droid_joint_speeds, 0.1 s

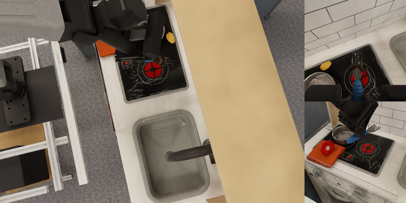R joints 2 92 60 -24 14 21, 375 -10 89, 57 -22 -79, -38 -92 -2, 18. Camera 350 -251 793, 4 16 -99, 97 -23 0

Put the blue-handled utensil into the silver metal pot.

[0.38, 0.17, 0.33, -0.25, 0.13, 0.19, 1.00]
